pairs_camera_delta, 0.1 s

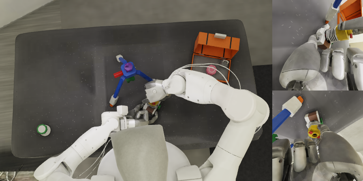R 81 37 1482, -2 12 99, 100 -1 2, 45, tips -52 -70 198, -48 -124 197, -23 -77 97, -4 -81 91, 15 -88 82. L 59 85 1536, 49 -71 50, 86 49 -14, 59, tips -51 65 200, -50 137 199, -21 75 100, -1 76 94, 18 83 84. Camera 1538, 0 -24 -97

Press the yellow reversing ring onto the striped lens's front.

R: position x=+2 y=+1 z=+2 rotation rx=+0.0 ry=+0.6 rz=+0.3 grip=+29 thumb thumb_x=-5 thumb_y=+13 thumb_z=+1 index index_x=-6 index_y=-14 index_z=+1 | L: position x=+0 y=+0 z=+0 rotation rx=+0.0 ry=+0.0 rz=+0.1 grip=-16 thumb thumb_x=+0 thumb_y=+0 thumb_z=+0 index index_x=+0 index_y=-1 index_z=+0 middle middle_x=+0 middle_y=+0 middle_z=+0 ring ring_x=+0 ring_y=+0 ring_z=+0
